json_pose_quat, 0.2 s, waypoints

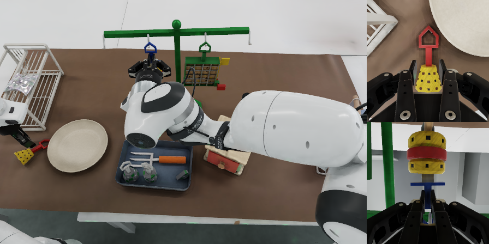R 571 123 295, 98 4 -19, -5 100 -2, 12. L 367 578 70, 0 0 -100, -65 -76 0, 38. Camera -14 -2 856, 52 2 -85, 3 -100 0
{"right": {"position": [0.571, 0.123, 0.295], "rotation": [0.638, -0.025, 0.770, 0.008], "gripper": 0.012}, "left": {"position": [0.367, 0.578, 0.070], "rotation": [0.002, -0.939, 0.345, 0.000], "gripper": 0.038}}

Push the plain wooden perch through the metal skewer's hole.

{"right": {"position": [0.575, 0.128, 0.287], "rotation": [0.638, -0.022, 0.769, 0.013], "gripper": 0.000}}
